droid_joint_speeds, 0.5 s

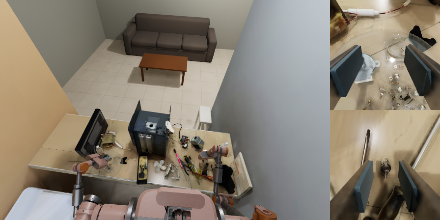R joints 126 -99 -82 -81 -10 106 -17, 512 -275 42, 18 3 -98, 19 -98 0, 29. L joints -78 -68 65 -120 -55 80 37, 432 537 86, 59 -36 -72, -51 -86 1, 47. Camera -68 56 1307, 66 3 -75, 7 -100 2

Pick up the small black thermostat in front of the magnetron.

[-0.01, 0.11, -0.14, 0.13, 0.17, -0.10, 0.14, 0.73, 0.00, 0.00, 0.00, 0.00, 0.00, 0.00, 0.00, 0.41]
